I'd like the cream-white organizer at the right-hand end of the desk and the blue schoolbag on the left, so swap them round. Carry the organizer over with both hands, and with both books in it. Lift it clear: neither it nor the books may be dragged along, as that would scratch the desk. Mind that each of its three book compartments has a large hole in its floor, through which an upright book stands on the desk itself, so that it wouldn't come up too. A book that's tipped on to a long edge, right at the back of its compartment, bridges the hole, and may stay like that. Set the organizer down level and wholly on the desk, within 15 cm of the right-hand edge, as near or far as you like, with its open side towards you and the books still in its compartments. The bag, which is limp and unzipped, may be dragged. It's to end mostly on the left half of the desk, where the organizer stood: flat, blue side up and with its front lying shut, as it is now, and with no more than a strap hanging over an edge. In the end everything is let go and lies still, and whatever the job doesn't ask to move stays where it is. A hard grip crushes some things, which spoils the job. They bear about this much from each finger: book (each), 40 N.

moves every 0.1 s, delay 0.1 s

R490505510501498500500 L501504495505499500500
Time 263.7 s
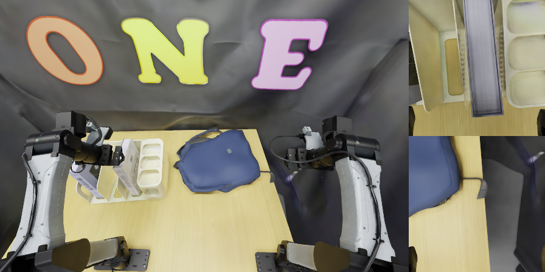C548 R590631343499589545600502497098 L413630347502588547600500496098

R481511521502497500500 L502507491510498501500
R474515528502496501500 L504507485514497501500
R473518528501498501495 L505503481517496500500
R473517528501498501495 L505504482517495500500
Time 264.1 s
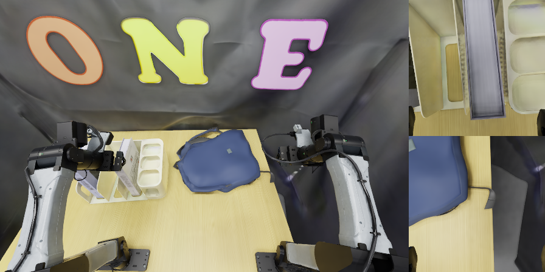C548 R584634350497588548600502503097 L413633345500583556600502497098

R473516528502499501500 L505507483516495499500
R473517529502499501500 L504510486515495498500
R472518528502499501500 L504512487515495498500
R473518528501498501500 L504512488515496499500
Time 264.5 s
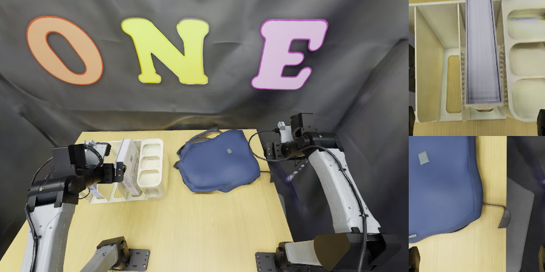C548 R575639360494586551600503508094 L414636340497570571600503502098

R473518528501498500494 L504513490514496499494
R473517529502498500494 L503513492513497499494
R472517529502498500500 L503513494511497499495
R472517528502498501500 L502513496511498499488
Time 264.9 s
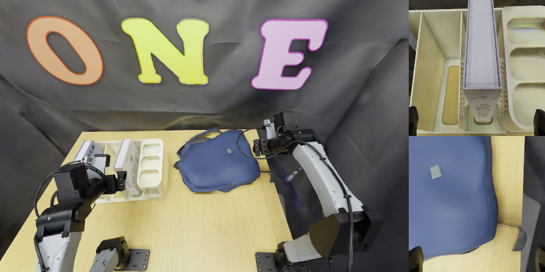C548 R566645371491584553599502513088 L415640337494557582600502505092

R472517529502497501500 L502515498511498499489
R471515530502497501500 L502515499511499499495
R471513531503497500494 L502516500511499499489
R469508533505497501494 L502516501511499499494
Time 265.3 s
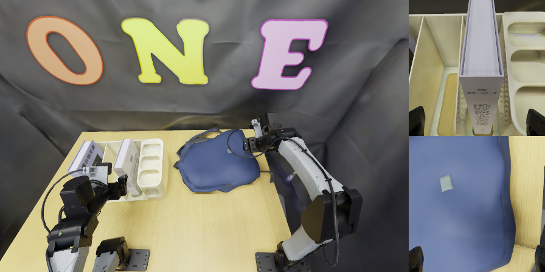C548 R558653380489584552598502517087 L415645337493546589600502507079

R470504534506497501500 L502517501511500499494
R470503534506497501500 L502517501511500500488
R469504535506496501500 L502517501511500500494
R469505535506496501500 L502517501511500499494
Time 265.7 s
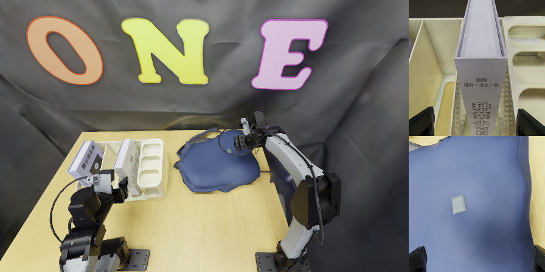C548 R549659390486583554598502522083 L415651338493534594600502507065

R468506535506496501495 L502511500507500499500
R468506534506496501495 L502505500503500499500
R467506534506496501500 L501498500
R467506534505495501500 L501497500
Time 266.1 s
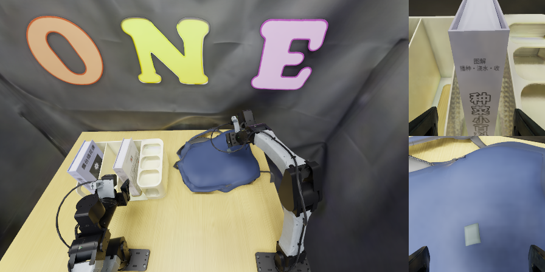C548 R540664400483581556596502526078 L416655338493529596600502507060

R467506535506495501500 L501497500
R469506533506495501500 L501497500
R476502523505496501500 L500498500
R479500520505496501494
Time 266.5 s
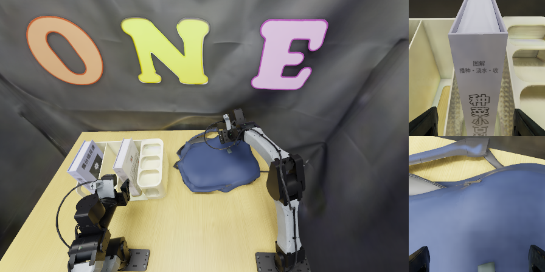C548 R532669410481579558595501530078 L416655338493528596600502507060

R480496519505496501494
R479497519505496501500
R480499516504496501500
R482500513503497500500
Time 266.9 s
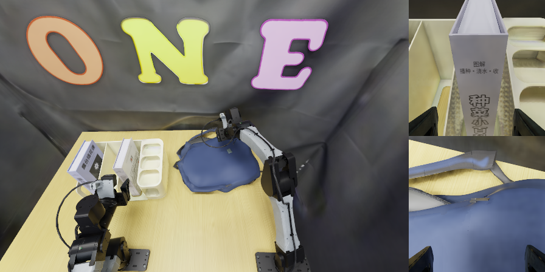C548 R528671416479578560595501532073 L416655338493527596600501507060

R485499511503497500500
R486499509502497500500
R487499508502497500500
R487499508502497501500
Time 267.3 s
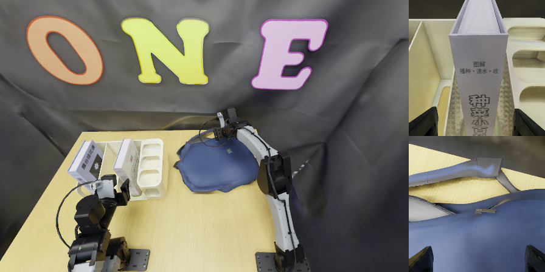C548 R526672419478577560594500533073 L416655338493527596600501507060

R487500507502497501500
R488499505502497500500
R490498503
R491497502
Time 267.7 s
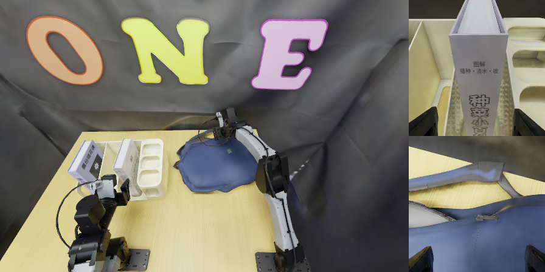C548 R525673421478576561594500534073 L416655338493527596600501507060

R491496502
R492496502
R492496502
R493498501
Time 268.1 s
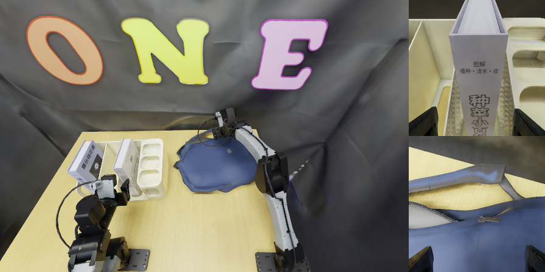C548 R524672421478576561594500535073 L416655338493527596600501507060

R496499501
hold
hold
hold
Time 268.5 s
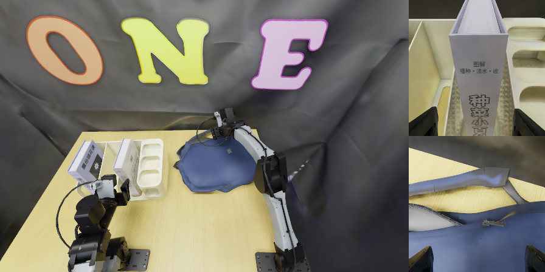C548 R522672421477576561593499536073 L416655338493527596600501507060

hold
R496509510502500501500 L500506508502500500500
R491519520504500502500 L500512516504500500500
R488527527506500503500 L499521520503499499500
R488530525505500503500 L499527519500499498500
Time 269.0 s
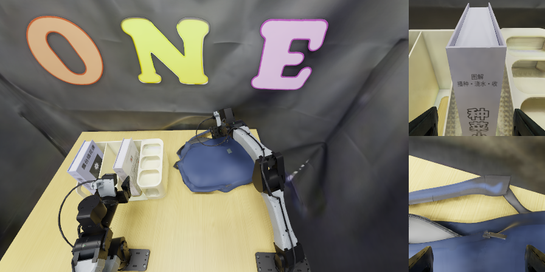C548 R521675426476573564593499536073 L416654341494520598600502506060

R491520517503500502500 L498522512498498498500
R492511515504500502500 L497517509498498498495
R491505515505500503500 L498511509500498499495
R491505515505500503500 L498511509
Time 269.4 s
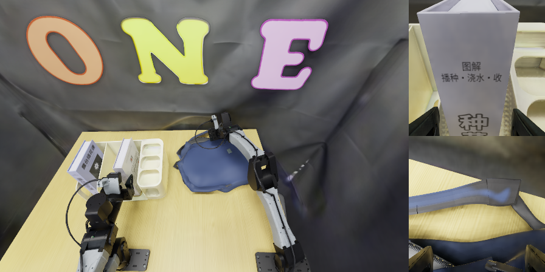C548 R518684432475570566593499536073 L416659346494517598600501506057

R492509512504500502500 L498513507498498499500
R494507508503500502500 L498510504498498499500
R495506506 L498508504
R496503505 L498507506
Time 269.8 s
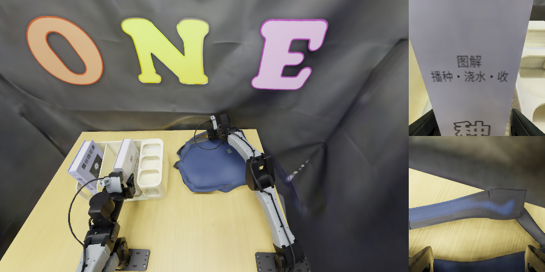C548 R517687435474568569593499536073 L416662348494517598600500506056

R496503505 L498506506
R496505505 L499508504497498499500
R496505505 L499505501
R497506504 L498504500
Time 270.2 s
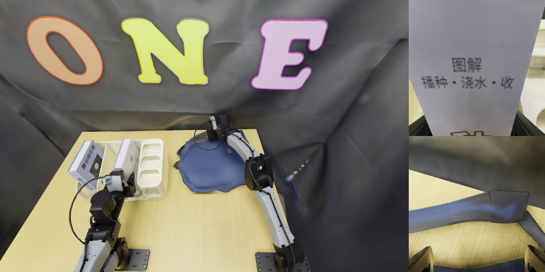C548 R516689436474567569593499536073 L416662350494517598600500506056

R497503503 L498503501499498499494
R498502502 L498503501499499499494
R498501501 L499503501499499500488
R498501501 L499502500499499500488
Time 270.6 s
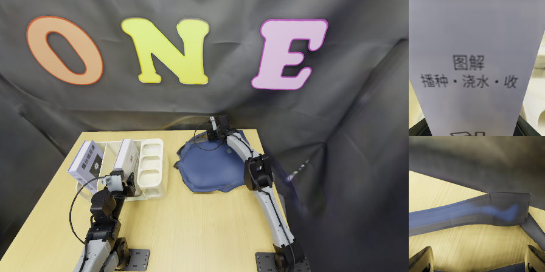C548 R516690437474567569593499536073 L416663350493518598600500507048

R498501501 L499501500500500500488
R498501501 L500501500500500500488
R498501501 L500501500500500500488
L500501500500500500494
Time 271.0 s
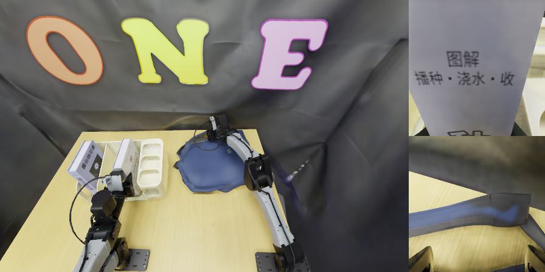C548 R516690437474567570593499536073 L416663350492518598600500508036

L500501500500500500494
L500501500500500500494
L500501500499500500504
hold
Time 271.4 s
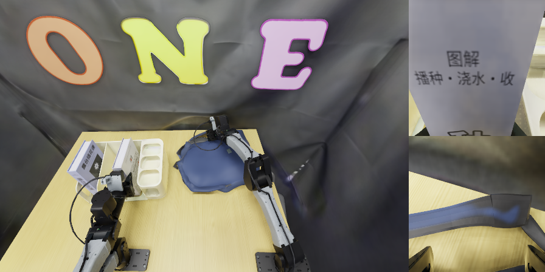C548 R516690437474566570593499536073 L416663350492518598600500508036

R501503497498500500500 L500491501
R501506493497501499500 L500482501497500500500
R503507488494501498500 L500473506489500499500
R505508482492502497500 L499465510484500499500
R507507476489502496500 L499462509482501499500
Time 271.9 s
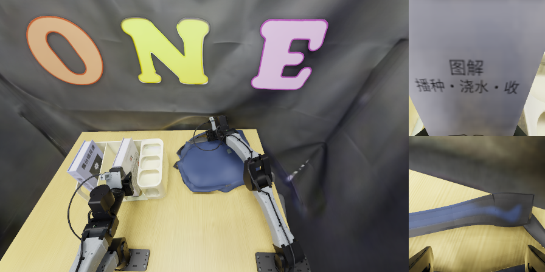C548 R515691436474568569593499536073 L416661350493530595600499508036

R510503472488503495500 L500463505482501499500
R511494472489504496500 L501465499483501499500
R512492472490505496500 L501466497483501499500
R513494472489505496500 L501469495483501499500
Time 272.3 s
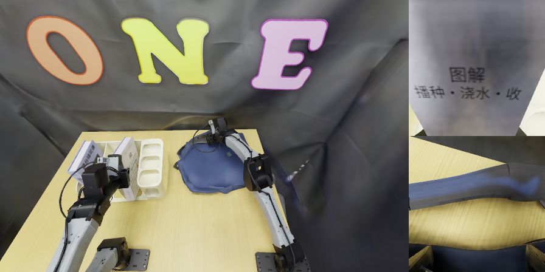C548 R516695430477576561593500536073 L416655350494556583600499508036

R513495471489505496500 L501471494483501500500
R512495470489505496500 L501476495482501500500
R512496469489505496500 L502478495483501500500
R511496469490505496500 L501482499483502499500
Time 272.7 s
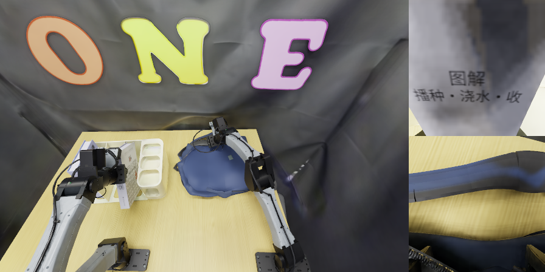C548 R518695423481583553594500533073 L416652346496578562600499509036

R511497468490504496500 L501484501484502499500
R511498467489504496500 L500487507484502499500
R511498466489504495500 L500492507483502499500
R511499467489504496500 L499497515483502499500
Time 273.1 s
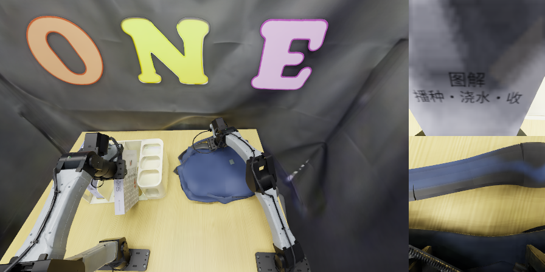C548 R519695415485588546595501530073 L416652344498593538600499509036

R511499466490503496500 L499500519483502499500
R511500465490503496500 L498505525483502499500
R511500464489503495500 L498509529482502499500
R511501464489504495500 L498510527488502500500
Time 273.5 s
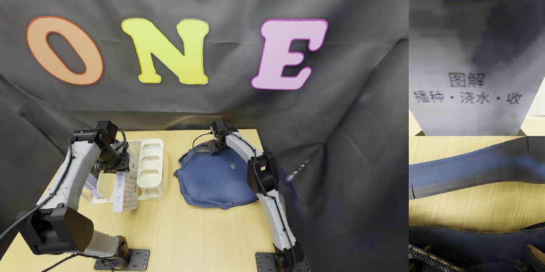C548 R521695408488591539596501528073 L416657349500599511600499509036

R510501464489504496500 L498511524493502500500
R510501471491503497500 L498508520
R508501478493502498500 L498511521
R507500484495502499500 L498509518
